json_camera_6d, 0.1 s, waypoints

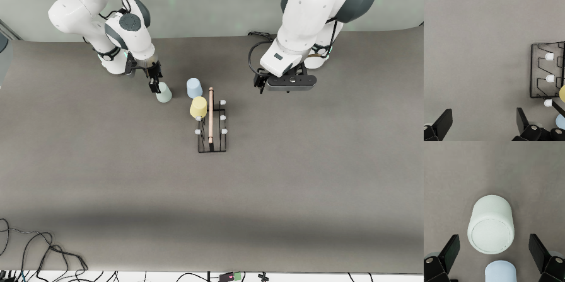R -253 -273 1010, 5 34 94, 1 -94 34, 88. L 209 -168 697, 5 34 94, -100 1 4, 85. Camera 936, -4 -34 -94
{"right": {"position": [-0.253, -0.273, 1.010], "rotation": [-0.999, 0.008, 0.050, 0.010, -0.939, 0.343], "gripper": 0.088}, "left": {"position": [0.209, -0.168, 0.697], "rotation": [-0.006, 0.940, -0.340, -0.999, 0.010, 0.045], "gripper": 0.085}}

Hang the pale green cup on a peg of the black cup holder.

{"right": {"position": [-0.253, -0.262, 1.029], "rotation": [-0.999, 0.010, 0.041, 0.005, -0.941, 0.339], "gripper": 0.088}, "left": {"position": [0.210, -0.169, 0.697], "rotation": [0.003, 0.941, -0.340, -0.999, 0.016, 0.036], "gripper": 0.085}}
